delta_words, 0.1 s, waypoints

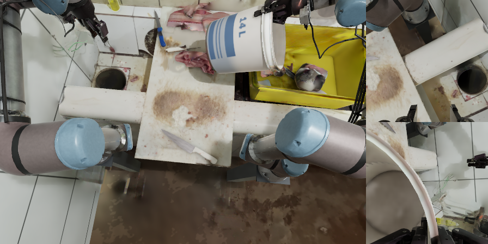R 283 608 610, -79 58 18, -56 -81 16, 8. L -316 668 559, 8 100 -5, -83 9 55, 48. Camera 1063, 1 95 30, 100 -1 0

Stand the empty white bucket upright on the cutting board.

R left 105 down 27 near 12 tipnear 6 cw 10 tipright 19 close 8 L right 0 ccw 1 close 1
